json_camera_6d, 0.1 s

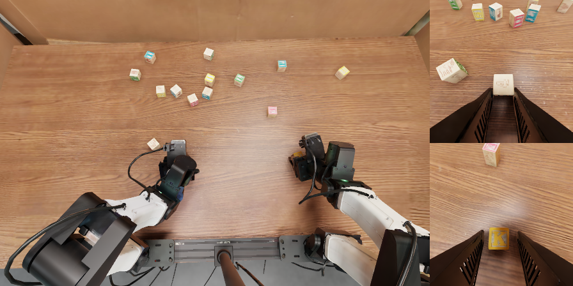R 275 46 792, -17 -28 94, 96 -28 9, 55. L -111 42 794, -2 -49 87, 100 -3 0, 29. Camera 790, 0 -32 -95
{"right": {"position": [0.275, 0.046, 0.792], "rotation": [-0.235, -0.918, -0.320, 0.956, -0.277, 0.093], "gripper": 0.055}, "left": {"position": [-0.111, 0.042, 0.794], "rotation": [-0.025, -0.872, -0.488, 0.999, -0.032, 0.005], "gripper": 0.029}}

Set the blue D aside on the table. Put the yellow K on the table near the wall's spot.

{"right": {"position": [0.275, 0.034, 0.768], "rotation": [-0.232, -0.914, -0.333, 0.956, -0.277, 0.092], "gripper": 0.056}, "left": {"position": [-0.111, 0.042, 0.794], "rotation": [-0.025, -0.872, -0.488, 0.999, -0.031, 0.005], "gripper": 0.056}}
